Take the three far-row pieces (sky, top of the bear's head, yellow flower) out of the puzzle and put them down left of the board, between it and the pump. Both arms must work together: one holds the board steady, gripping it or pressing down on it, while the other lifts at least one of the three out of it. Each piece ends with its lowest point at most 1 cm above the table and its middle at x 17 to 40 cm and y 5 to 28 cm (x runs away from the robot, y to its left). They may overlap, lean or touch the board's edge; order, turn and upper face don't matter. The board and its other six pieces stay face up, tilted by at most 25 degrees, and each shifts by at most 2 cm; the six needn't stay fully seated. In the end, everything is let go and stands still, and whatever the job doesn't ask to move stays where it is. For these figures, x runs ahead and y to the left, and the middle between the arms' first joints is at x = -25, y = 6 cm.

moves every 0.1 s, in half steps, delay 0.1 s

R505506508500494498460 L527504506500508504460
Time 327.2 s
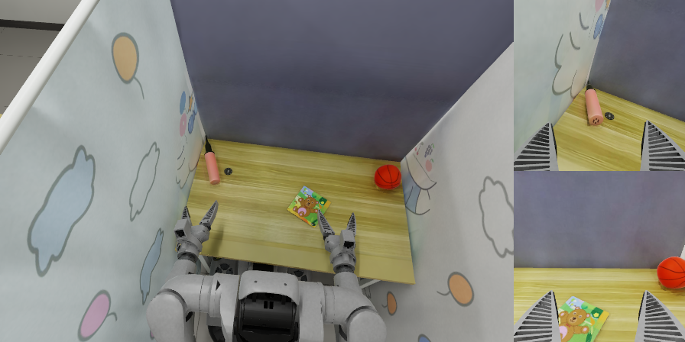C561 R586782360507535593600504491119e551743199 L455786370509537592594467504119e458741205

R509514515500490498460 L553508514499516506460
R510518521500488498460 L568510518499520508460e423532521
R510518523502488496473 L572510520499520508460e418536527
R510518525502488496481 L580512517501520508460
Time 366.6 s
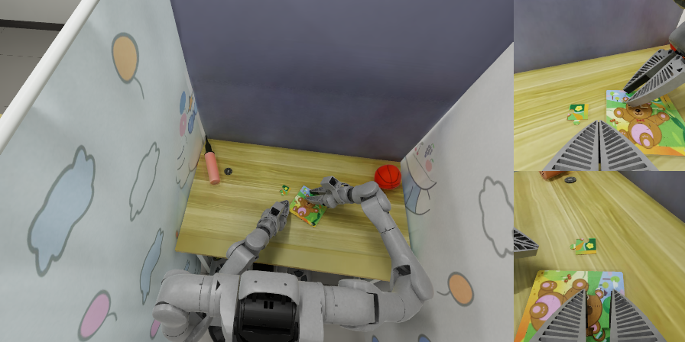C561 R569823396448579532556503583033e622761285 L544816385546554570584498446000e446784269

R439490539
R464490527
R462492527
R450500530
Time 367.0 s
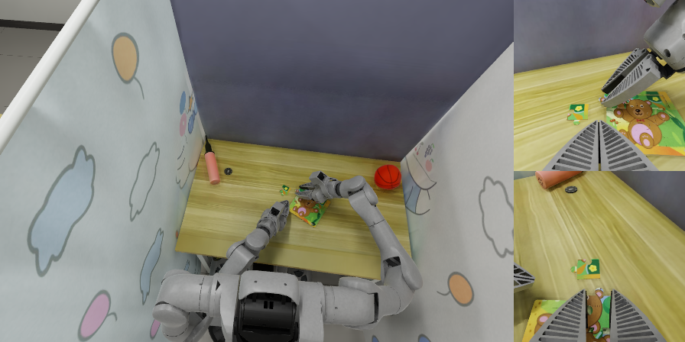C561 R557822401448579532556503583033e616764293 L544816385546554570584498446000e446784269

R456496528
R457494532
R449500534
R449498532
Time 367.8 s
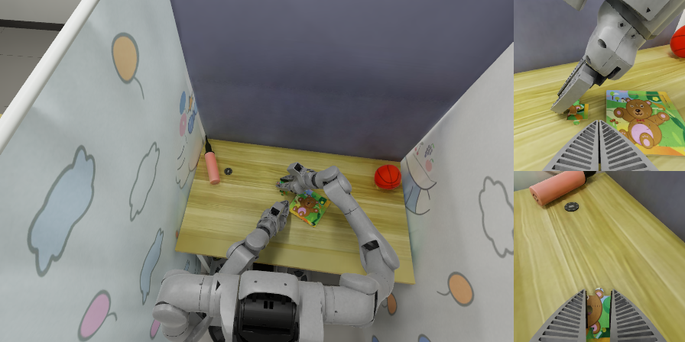C561 R535823412448579532555503583033e602767307 L544816385546554570584498446000e446784269

R443502535
R454500528
R460500525
R464504525
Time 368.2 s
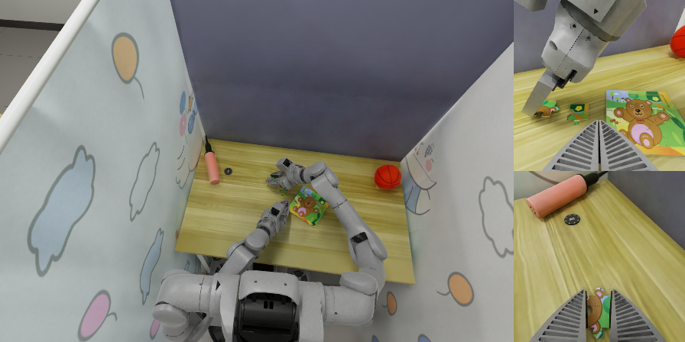C561 R524823417448579532556503583033e594767313 L544816385546554570584498446000e446784269

R464504521
R479502516
R487504513
R489508513
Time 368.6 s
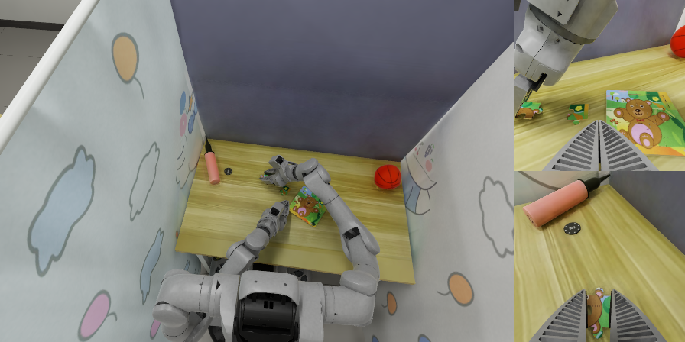C561 R517823420448579532556503583033e588766316 L544816385546554570584498446000e446784269

R487510511
R489508511
R493506509
R495504508
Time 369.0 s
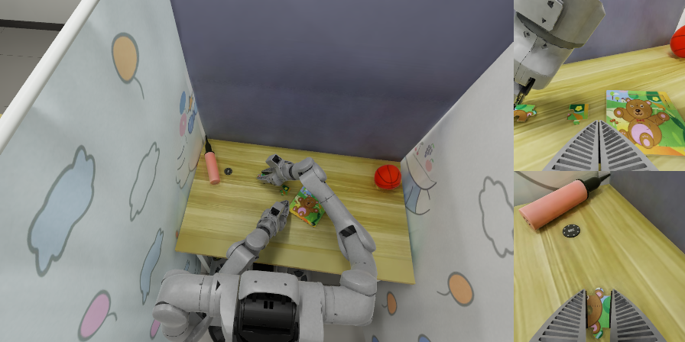C561 R514825422448579532556503583033e586766318 L544816385546554570584498446000e446784269

R495506508
R495506508
R499504506
R502504504
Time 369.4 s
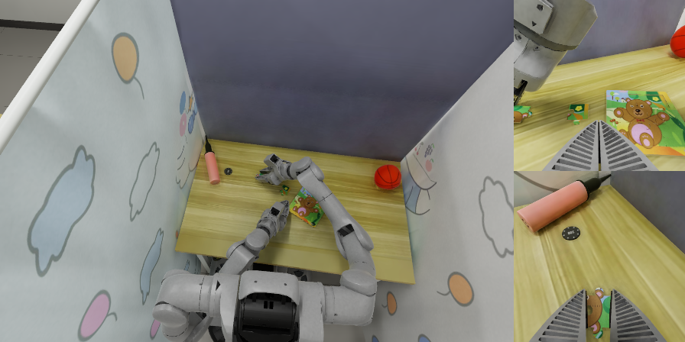C561 R512825423448579532556503583033e584766318 L544816385546554570584498446000e446784269

R504508504
R506508503
R506506501
R506504501
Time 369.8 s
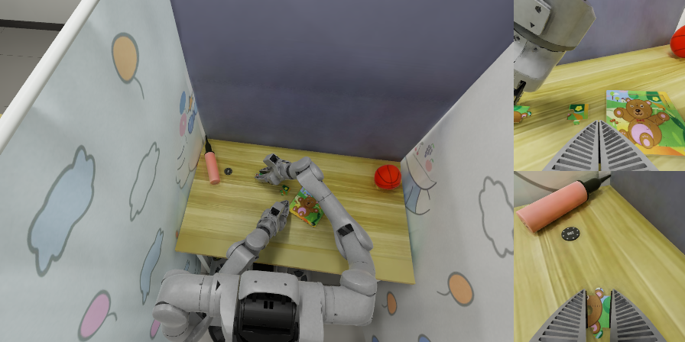C561 R512825423448579532556503583033e584766318 L544816385546554570584498446000e446784269

R506506501
R506506501
R504504500
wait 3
R500502498498500500514
R500502498498500500514
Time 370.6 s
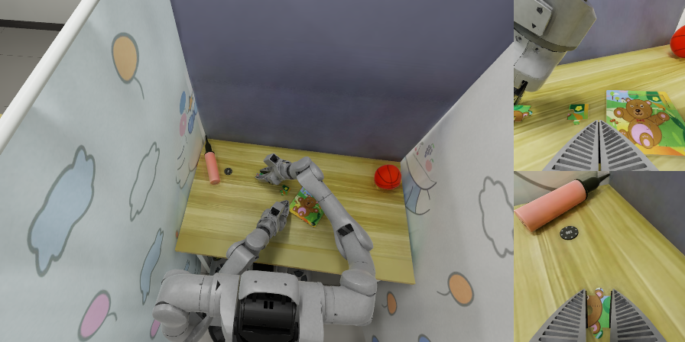C561 R513826423448579532556503583036e584766318 L544816385546554570584498446000e446784269

R500500500500500500509
R500500500
R500500500
hold
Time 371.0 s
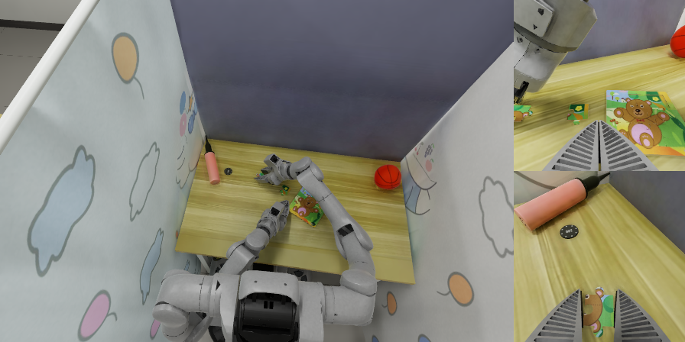C561 R513826423449579532556503583046e584766318 L544816385546554570584498446000e446784269

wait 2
R500486500
R500474500
R523472488
R548474476500498502500
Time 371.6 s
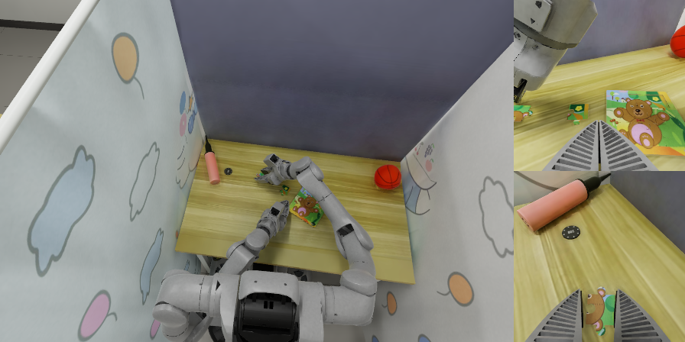C561 R513824422449580532556503583046e585766318 L544816385546554570584498446000e446784269

R563486463
R565492460
R551496468498498500500
R547502468
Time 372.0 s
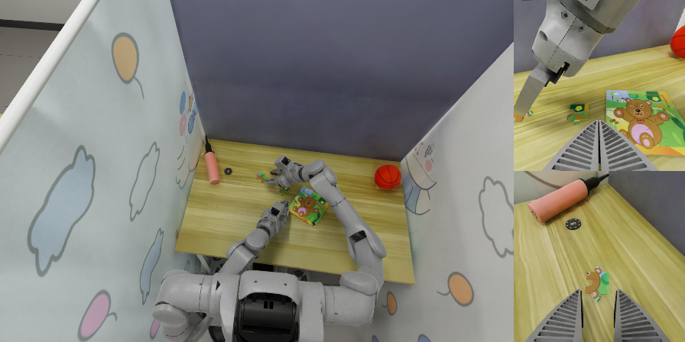C561 R525821416448579531555503583046e595766313 L544816385546554570584498446000e446784269

R544498472
R540502473
R530502477
R515500487
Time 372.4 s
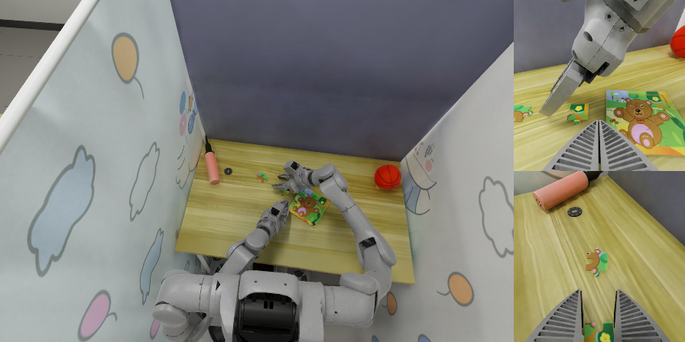C561 R533821411448580531555503584046e601766308 L544816385546554570584498446000e446784269

R511502489500496502500
R511502491
R513504493
R511504491
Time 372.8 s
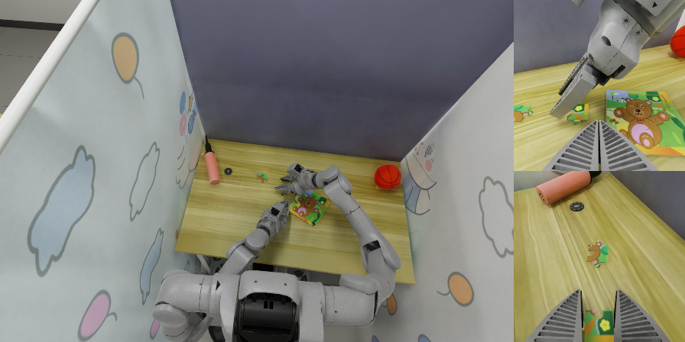C561 R536822409448580530553503584046e604766305 L544816385546554570584498446000e446784269

R507502493
R505502494
R503500494
R505500494
